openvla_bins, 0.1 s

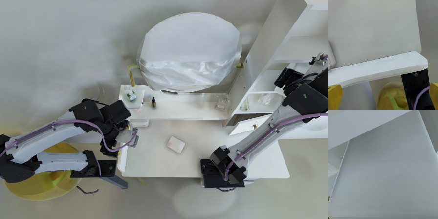R 454 -93 578, 47 -38 80, 83 48 -27, 85. L -177 134 718, 20 52 83, -21 85 -49, 94. Camera 878, -1 -50 -87

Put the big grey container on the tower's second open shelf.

128 129 129 127 127 128 172 128 128 128 128 128 128 255
